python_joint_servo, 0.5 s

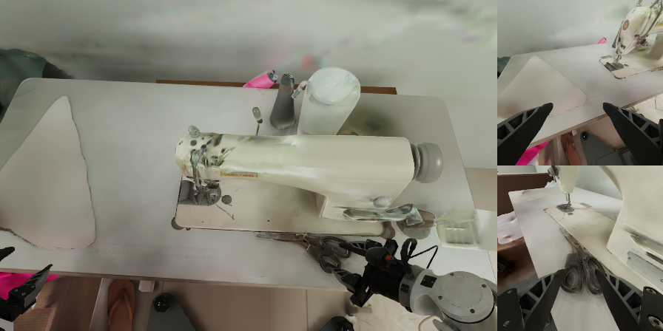R joints -127 -13 84 -119 43 4 15, 312 -181 28, 47 65 -60, 81 -59 0, 51. L joints 129 -75 -150 -121 -8 30 -71, 257 414 119, 76 -29 -58, -36 -93 0, 82. Camera 101 0 777, 50 2 -87, 4 -100 0
right.servo_j([-2.218, -0.227, 1.467, -2.077, 0.756, 0.065, 0.259])
right.gripper.move(0.051)
left.servo_j([2.258, -1.306, -2.625, -2.112, -0.138, 0.517, -1.239])
left.gripper.move(0.082)

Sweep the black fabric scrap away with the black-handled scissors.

right.servo_j([-2.134, -0.268, 1.410, -2.040, 0.727, 0.081, 0.304])
right.gripper.move(0.034)
